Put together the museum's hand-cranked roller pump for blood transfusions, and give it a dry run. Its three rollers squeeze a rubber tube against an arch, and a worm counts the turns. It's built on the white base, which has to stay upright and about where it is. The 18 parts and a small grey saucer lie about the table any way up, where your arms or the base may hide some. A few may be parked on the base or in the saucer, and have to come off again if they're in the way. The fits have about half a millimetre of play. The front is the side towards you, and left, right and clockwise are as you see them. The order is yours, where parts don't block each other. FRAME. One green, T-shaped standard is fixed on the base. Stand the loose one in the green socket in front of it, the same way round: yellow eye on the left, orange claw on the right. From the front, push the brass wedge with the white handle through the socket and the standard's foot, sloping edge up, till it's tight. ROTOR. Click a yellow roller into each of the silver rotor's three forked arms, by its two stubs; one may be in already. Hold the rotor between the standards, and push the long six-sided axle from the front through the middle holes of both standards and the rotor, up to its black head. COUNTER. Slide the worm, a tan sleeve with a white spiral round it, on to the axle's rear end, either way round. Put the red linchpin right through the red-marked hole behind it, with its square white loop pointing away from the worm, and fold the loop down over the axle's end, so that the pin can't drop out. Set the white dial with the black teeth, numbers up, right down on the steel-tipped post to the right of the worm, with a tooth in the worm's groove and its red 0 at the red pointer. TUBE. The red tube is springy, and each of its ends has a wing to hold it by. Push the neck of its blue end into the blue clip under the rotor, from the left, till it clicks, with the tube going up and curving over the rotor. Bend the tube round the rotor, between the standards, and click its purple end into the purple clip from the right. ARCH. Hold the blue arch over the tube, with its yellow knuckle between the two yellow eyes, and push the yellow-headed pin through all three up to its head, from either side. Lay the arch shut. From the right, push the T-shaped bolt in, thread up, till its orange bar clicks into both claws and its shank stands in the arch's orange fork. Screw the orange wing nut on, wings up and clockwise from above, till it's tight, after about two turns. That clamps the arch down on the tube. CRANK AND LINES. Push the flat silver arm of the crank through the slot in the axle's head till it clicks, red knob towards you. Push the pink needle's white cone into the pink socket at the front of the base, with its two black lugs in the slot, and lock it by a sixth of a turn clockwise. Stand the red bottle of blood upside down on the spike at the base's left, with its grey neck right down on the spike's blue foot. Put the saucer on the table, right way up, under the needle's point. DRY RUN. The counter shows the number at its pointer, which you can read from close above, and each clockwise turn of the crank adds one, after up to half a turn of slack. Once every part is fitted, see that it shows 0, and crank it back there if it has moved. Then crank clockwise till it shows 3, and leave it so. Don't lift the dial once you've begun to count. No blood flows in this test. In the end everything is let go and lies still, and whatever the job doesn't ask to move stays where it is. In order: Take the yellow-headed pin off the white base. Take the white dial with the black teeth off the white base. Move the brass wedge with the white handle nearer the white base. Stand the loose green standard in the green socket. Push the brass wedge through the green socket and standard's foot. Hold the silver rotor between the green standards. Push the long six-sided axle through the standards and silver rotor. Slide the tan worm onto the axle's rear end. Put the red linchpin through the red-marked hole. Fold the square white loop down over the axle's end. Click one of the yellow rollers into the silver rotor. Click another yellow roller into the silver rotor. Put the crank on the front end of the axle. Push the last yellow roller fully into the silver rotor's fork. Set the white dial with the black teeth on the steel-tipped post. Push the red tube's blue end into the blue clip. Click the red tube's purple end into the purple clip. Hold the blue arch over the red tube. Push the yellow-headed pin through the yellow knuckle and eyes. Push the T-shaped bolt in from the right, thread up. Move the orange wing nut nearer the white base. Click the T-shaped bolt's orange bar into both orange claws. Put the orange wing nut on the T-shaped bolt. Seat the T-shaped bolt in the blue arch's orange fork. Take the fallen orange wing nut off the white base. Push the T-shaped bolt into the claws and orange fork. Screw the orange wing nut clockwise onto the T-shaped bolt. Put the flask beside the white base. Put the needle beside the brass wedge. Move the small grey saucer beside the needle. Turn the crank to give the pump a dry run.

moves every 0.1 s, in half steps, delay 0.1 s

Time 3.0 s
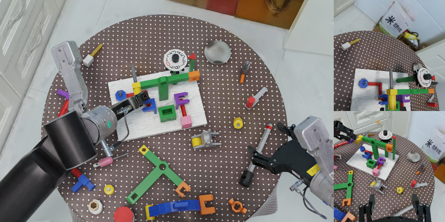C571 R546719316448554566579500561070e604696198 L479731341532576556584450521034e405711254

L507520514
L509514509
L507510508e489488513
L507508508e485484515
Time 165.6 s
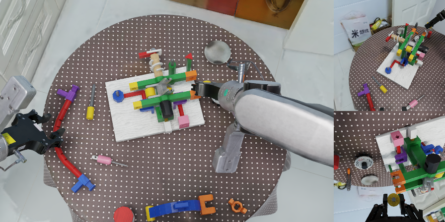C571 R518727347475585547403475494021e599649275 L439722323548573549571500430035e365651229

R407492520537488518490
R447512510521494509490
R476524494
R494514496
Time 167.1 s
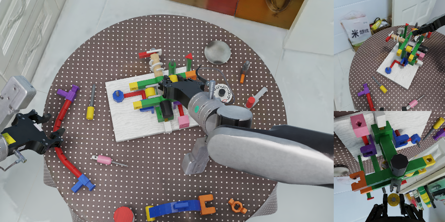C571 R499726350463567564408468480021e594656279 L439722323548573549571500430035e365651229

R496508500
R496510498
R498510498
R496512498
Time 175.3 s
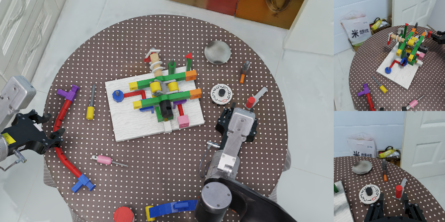C571 R541750342535540585592500462035e585713243 L439722323548573549571500430035e365651229

R509532489483520509500
R499516492494506504500
R502506496
hold
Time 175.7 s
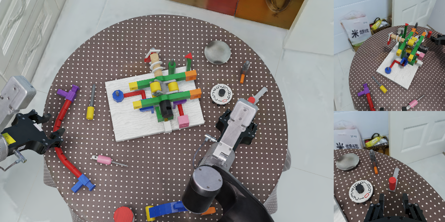C571 R542755340543550576587500450035e571722235 L439722323548573549571500430035e365651229

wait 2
R509514517
R516524531
R518518529e477508491
R514514523e471510484
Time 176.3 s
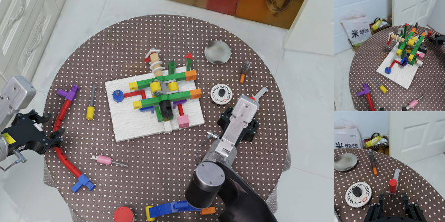C571 R544757344543549576587500451035e570722236 L439722323548573549571500430035e365651229

R511522515
R513518515
R509508513
R507506512e477508487
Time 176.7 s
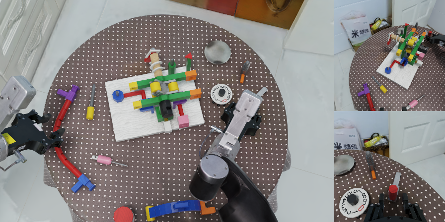C571 R546761348543550575587500451035e567723235 L439722323548573549571500430035e365651229

R507506514e473508484
R506514506
R507510508
R507508512
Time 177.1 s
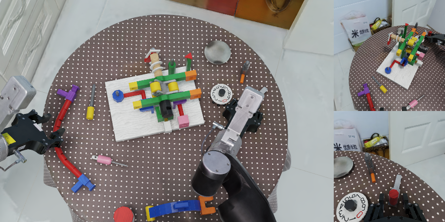C571 R547762350543550576587500451035e563724234 L439722323548573549571500430035e365651229

R505502510
R502500504500500502465e487504493
R500500502500500502465e487504491
R500504498498500502477
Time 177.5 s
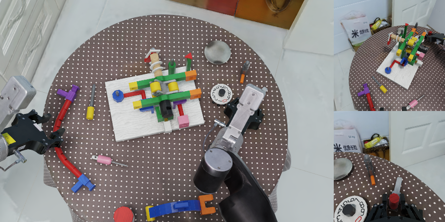C571 R548762351543549576587500451020e563724234 L439722323548573549571500430035e365651229

R500502498498500500485
R500504498500500500485
R502504498500500500485
R500504498
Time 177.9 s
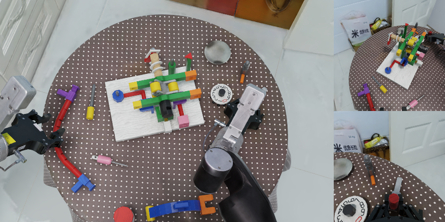C571 R548762351542549576587501451016e562724233 L439722323548573549571500430035e365651229

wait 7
R500476498
R500450498500498498490
R484416501517480489490
R468402500533462480490e557492460
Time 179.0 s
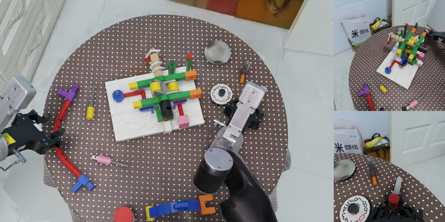C571 R547756351541548578589500454016e564723232 L439722323548573549571500430035e365651229

R455404493540448471490e581482457
R451408489542444469490
R451408489544444467490
R451406489544444467490
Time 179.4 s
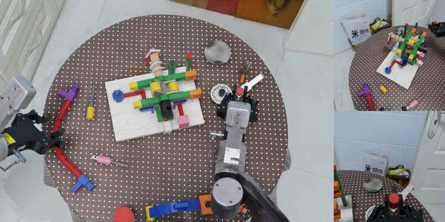C571 R537736350514516598599490488016e580719226 L439722323548573549571500430035e365651229

R455416489544442465490
R461422491546442465490
R469442490546444467490
R475452490546444467490
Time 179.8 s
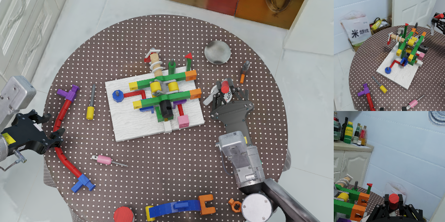C571 R526721347471486595591465522016e596709228 L439722323548573549571500430035e365651229

R483468489544444465490
R487476489544444465490
R487484491542450461490
R487484493539456457490
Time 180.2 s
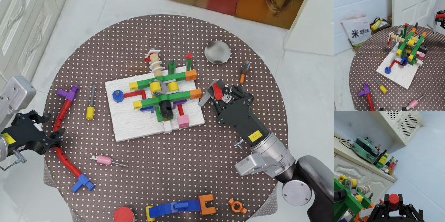C571 R520716343431473567565436541016e603702236 L439722323548573549571500430035e365651229

R487484491539464449490
R487488493538472443490
R485490491536478437490
R485492491536484431490
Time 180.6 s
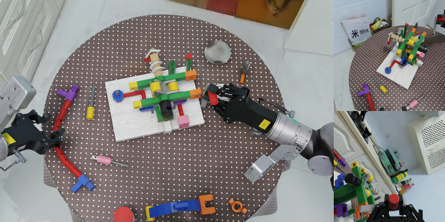C571 R517717340409492541523408533016e605695244 L439722323548573549571500430035e365651229

R485488489533486430490
R483488489531486430490
R481484491531484430490e511464519
R482482493529484428490e502472528
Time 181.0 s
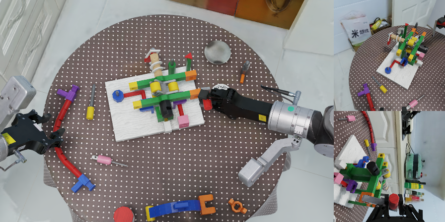C571 R514719337412532534470405512016e610686247 L439722323548573549571500430035e365651229

R482478499529486428490
R476476500529486428490
R474476498527486428490
R472474496527486430490
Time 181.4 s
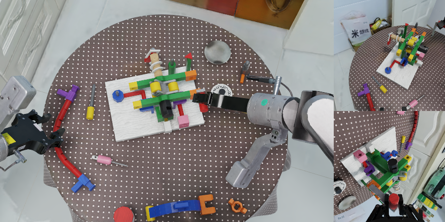C571 R513720336433566535429430495016e609682254 L439722323548573549571500430035e365651229

R470480498524486438490
R468486496521486447490
R472496498512492471490
R474502498506496494490e489476521
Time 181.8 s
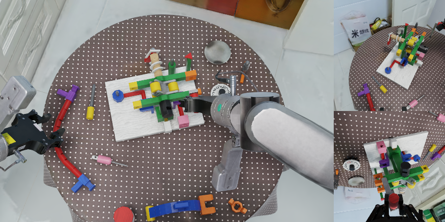C571 R509719336468584543405474481016e599678269 L439722323548573549571500430035e365651229

R492504501e505476508
R502494504
R500492504
R498494502
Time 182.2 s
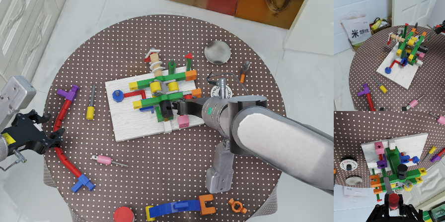C571 R507720335469585543405475480016e598676272 L439722323548573549571500430035e365651229

R498494500
R498494502
R498494502
R498494500
R498494500
R498494502
R498494502
R498494500
R498494500
R498494502
R498494502
R498494500
R498494500
R498494502
R498494502
R498494500
R498494500
R498494500
R498494500
R498494502
R498496502
hold
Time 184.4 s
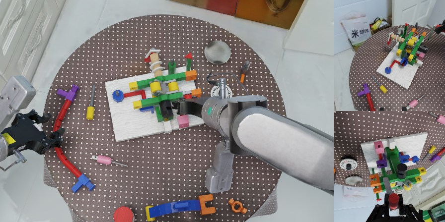C571 R507719335469584544405475480016e598676272 L439722323548573549571500430035e365651229

hold
R498496500 L506496504510518505496
R496496500 L513490507521534513500
R490496499 L521490511531548516500
R484494497e497474512 L531488514537560518500
R480494495e495468516 L547496521535562520500
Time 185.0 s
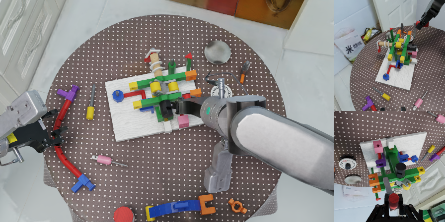C571 R506719335469584544405475480016e597675272 L443719325554569547548521415032e365651231

R482490497 L564502528538562522500
R476490496 L582504535539564519500
R474492494 L589510538537562520500
R476492494e489474517 L593512540537562520500
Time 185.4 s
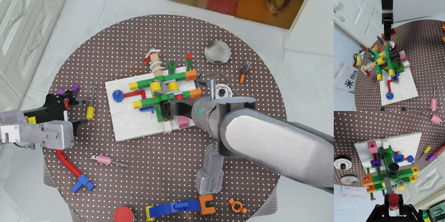C571 R502718334469584544405475480016e595671275 L456720331564566539502550413032e367655244

R478492493e491466517 L593510538537564520500
R482490499 L591510538538564522500e551536597
R482492497 L591510540538562522500e560534594
R488496497 L583514539537562520500
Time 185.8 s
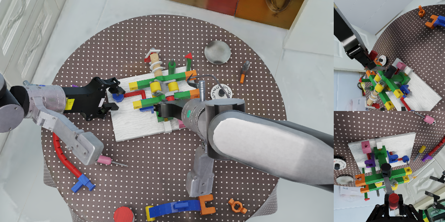C571 R498717333469584544405475480016e593668278 L471722338568568529461566436032e374659262

R492496499e499472508 L569516538537564520500
R496498500e500466506 L546514531529548514500
R500494504 L530510524519532511500
R502496502 L513506511508516505500
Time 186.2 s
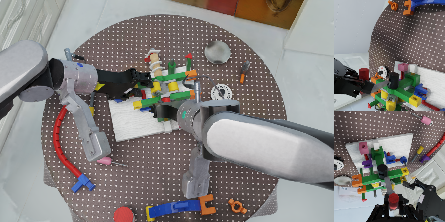C571 R497716333469584544405475479016e592664279 L485726345568571516432570479032e386663278

L508500505
hold
hold
hold
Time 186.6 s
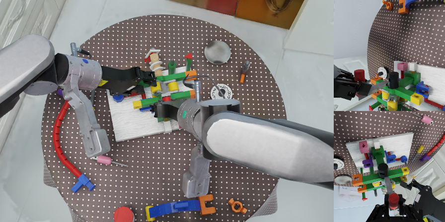C571 R497716333469584544405475480016e593663279 L486726346568572515430570484032e389663280

L504504500
L508508501
L510512501
L512512501
L510512501
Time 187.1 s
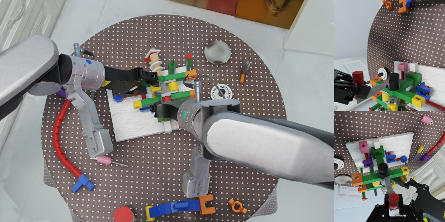C571 R497716333469584544405475480016e593663279 L487727346568572515430570484032e390663281

L508508501
L508510501
L510512501
L510514501
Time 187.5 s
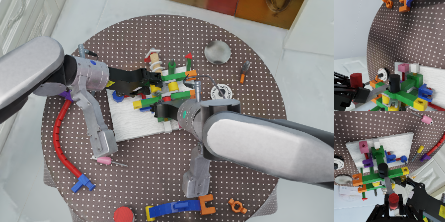C571 R497716333469584544405475480016e593663279 L489729347568572515430570484032e391664282

L510512501
L508510503
L500510500
L492512499
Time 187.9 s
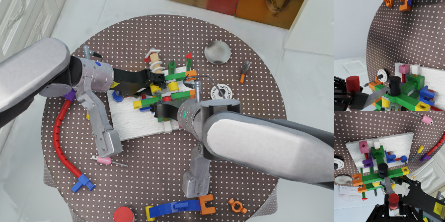C571 R497716333469584544405475480016e593663279 L491731347568572515430570484032e393665283

L492508499
L492508499
L492510499
L490512497
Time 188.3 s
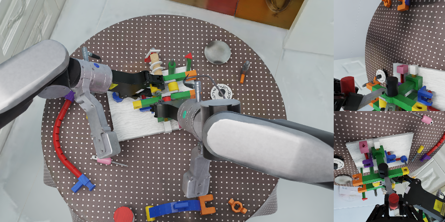C571 R497716333469584544405475480016e593663279 L490732347568572515430570484032e392666282

L490512497
L490502497
L488496497
L488490497
